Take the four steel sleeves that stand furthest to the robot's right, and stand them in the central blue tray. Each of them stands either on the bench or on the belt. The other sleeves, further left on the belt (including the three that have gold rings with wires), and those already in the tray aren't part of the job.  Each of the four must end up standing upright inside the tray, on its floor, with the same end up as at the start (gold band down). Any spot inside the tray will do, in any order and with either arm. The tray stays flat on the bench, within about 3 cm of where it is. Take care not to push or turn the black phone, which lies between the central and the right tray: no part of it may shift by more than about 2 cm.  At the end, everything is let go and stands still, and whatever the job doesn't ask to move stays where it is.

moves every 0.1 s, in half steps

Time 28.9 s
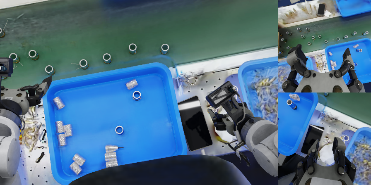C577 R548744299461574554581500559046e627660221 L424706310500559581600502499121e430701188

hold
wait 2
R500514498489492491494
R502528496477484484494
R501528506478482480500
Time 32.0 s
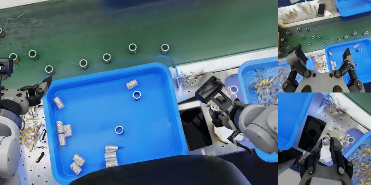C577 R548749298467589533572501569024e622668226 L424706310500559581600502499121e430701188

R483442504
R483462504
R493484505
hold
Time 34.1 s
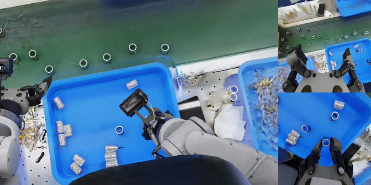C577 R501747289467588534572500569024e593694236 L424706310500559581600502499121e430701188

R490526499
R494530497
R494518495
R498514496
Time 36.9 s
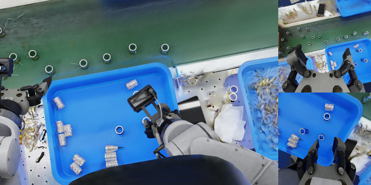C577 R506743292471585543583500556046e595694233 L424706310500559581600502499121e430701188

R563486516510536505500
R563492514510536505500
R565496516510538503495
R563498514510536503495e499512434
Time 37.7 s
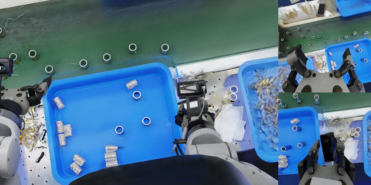C577 R531740299497575566600499506040e598696214 L424706310500559581600502499121e430701188

R559498516510538501500e460522434
R559504512508538503500
R561504512510538501495
R563502514510538499495e424522434
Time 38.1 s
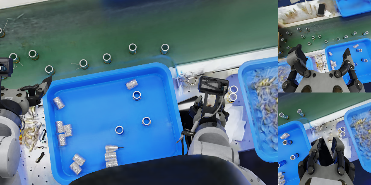C577 R544739303515569571598499480037e589699203 L424706310500559581600502499121e430701188

R559506510508540499500e408522437
R559506510508540499500
R553508511508536499500
R547510511506530499500e418510476
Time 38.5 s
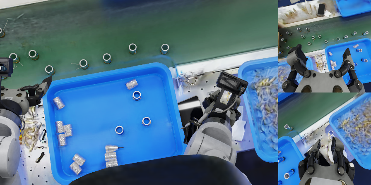C577 R555739306534563570590499456036e574703195 L424706310500559581600502499121e430701188

R536510506504526498500e424506480
R528512503502522500500
R522512504502516500500
R519508508504512498500e444500493
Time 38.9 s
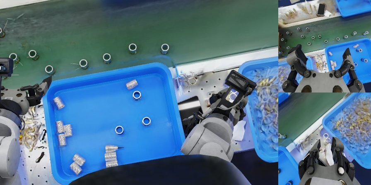C577 R561740307544560567584500445036e564703193 L424706310500559581600502499121e430701188

R516508506502510498500e435496490
R508512497500510502500
R506512499500508502500
R506514501500508500500e448494497
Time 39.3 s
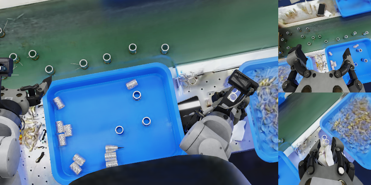C577 R563741308548559565580500441036e555703192 L424706310500559581600502499121e430701188

R508514503502510498500e434490497
R502516498500510502500
R498512498
Re484496500
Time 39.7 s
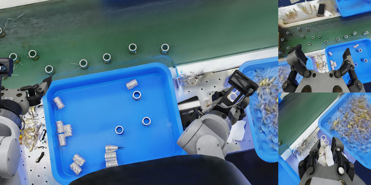C577 R564743308551559563578500437036e548702191 L424706310500559581600502499121e430701188

Re486496499
hold
hold
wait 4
R500504500
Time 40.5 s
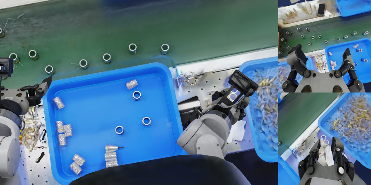C577 R564744308551559563577500437036e546701191 L424706310500559581600502499121e430701188

R500510500
R498516500
R498516500
R498514502
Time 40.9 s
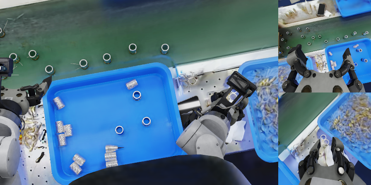C577 R564746308551559563578500437036e546701191 L424706310500559581600502499121e430701188

R498508502
R498510502
R498512500
R500514500
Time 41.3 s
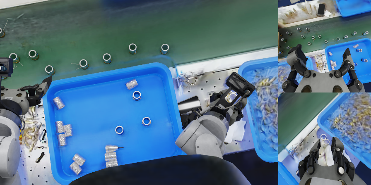C577 R563749308551559563578500437036e546701192 L424706310500559581600502499121e430701188

R500514500
R500514500
R500512500
R500512502
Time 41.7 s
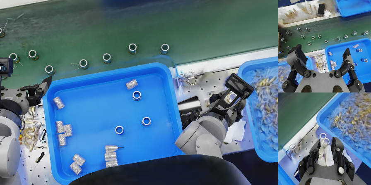C577 R564751308551559563578500437036e546701192 L424706310500559581600502499121e430701188

R498514502
R498512500
R500512500
R500512500
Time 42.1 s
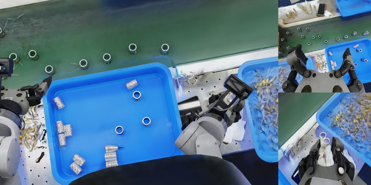C577 R564754308551559563578500437036e545702192 L424706310500559581600502499121e430701188

R500512500
R498512502
R498514502
R498512500
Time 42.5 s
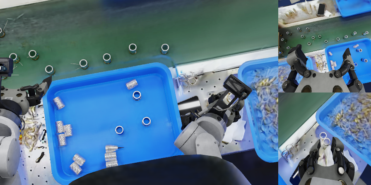C577 R564755308552558563577500437036e545702193 L424706310500559581600502499121e430701188

R500500500500500500500
R500500500
hold
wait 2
R496504496489502509500
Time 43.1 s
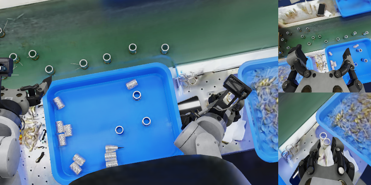C577 R564755308551559562577500437036e545702194 L424706310500559581600502499121e430701188

R495506493480504516500
R496504498478506520500
R498504500478506520500
R502500502489504513500
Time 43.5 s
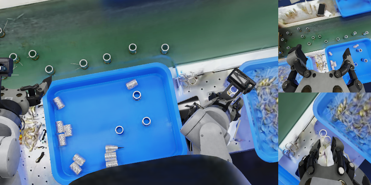C577 R562757307544574551575500434036e546703198 L424706310500559581600502499121e430701188

R504496504
Re492498499
Re492498499
hold
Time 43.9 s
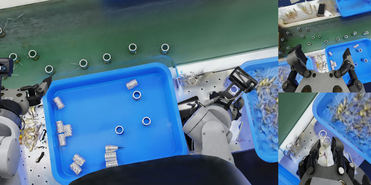C577 R563757307544575550575500434036e545703198 L424706310500559581600502499121e430701188

hold
hold
hold
hold
hold
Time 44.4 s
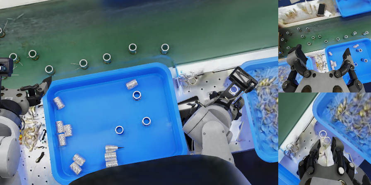C577 R563756307544575550575500434036e545703198 L424706310500559581600502499121e430701188

hold
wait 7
Re506502501 Le500500500
R502500502
R502500502500500500465
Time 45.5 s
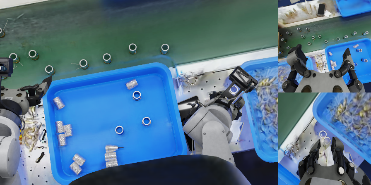C577 R563756308544574550575500434029e545703198 L424706310500559581600502499121e430701188

R502500500500500500465
R500502500500500500478
R500502500500500500479
R500502500500500500479
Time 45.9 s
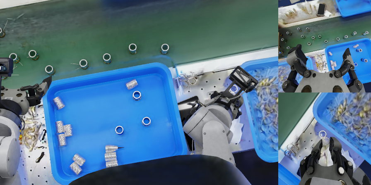C577 R563756308544574551575501434023e546703198 L424706310500559581600502499121e430701188

hold
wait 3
R498492498498488500490
R496484498498476500490
R498464498500468498490
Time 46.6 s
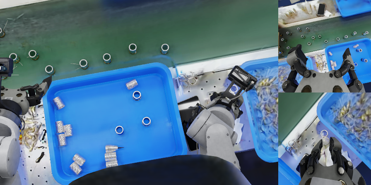C577 R562754308537575555582500443023e550703196 L424706310500559581600502499121e430701188

R498454498502464498490e539496468
R494440501502462498490e541496474
R492436501500462500490
R498456504502478498490
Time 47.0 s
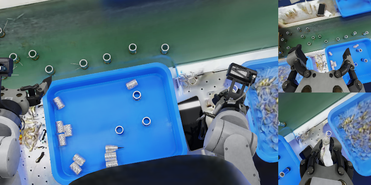C577 R560744308522575563594501466023e557703192 L424706310500559581600502499121e430701188

R506482503502494498490
hold
hold
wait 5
R477500488500490500490
